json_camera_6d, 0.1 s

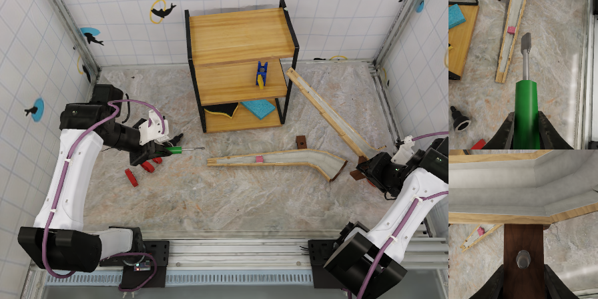R 372 55 820, -28 -6 96, 73 64 25, 30. L -147 2 793, 69 24 69, 18 86 -48, 18. Camera 951, -4 -49 -87
{"right": {"position": [0.372, 0.055, 0.820], "rotation": [0.627, -0.767, 0.135, 0.729, 0.639, 0.247], "gripper": 0.030}, "left": {"position": [-0.147, 0.002, 0.793], "rotation": [0.702, -0.459, -0.544, 0.185, 0.855, -0.484], "gripper": 0.018}}

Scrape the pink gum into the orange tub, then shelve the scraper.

{"right": {"position": [0.371, 0.052, 0.812], "rotation": [0.625, -0.769, 0.137, 0.731, 0.637, 0.243], "gripper": 0.016}, "left": {"position": [-0.147, 0.002, 0.793], "rotation": [0.702, -0.459, -0.544, 0.185, 0.856, -0.484], "gripper": 0.004}}
